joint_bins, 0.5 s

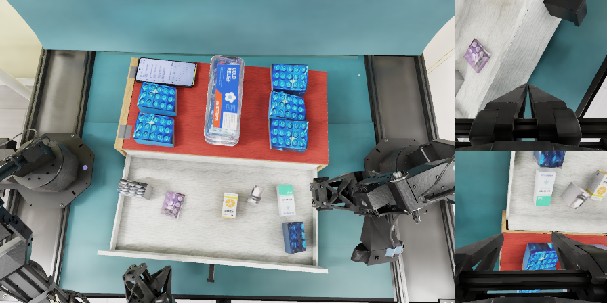R joints 24 -21 34 -12 72 -70, -68 -215 190, 15 17 -97, -14 98 15, 62. L joints -56 33 4 39 78 -93, -249 145 44, 60 -34 -73, -78 -44 -44, 0. Camera -163 5 806, 28 0 -96, 2 -100 1

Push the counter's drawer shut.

128 128 128 128 128 128 247 150 103 173 142 102 127 0
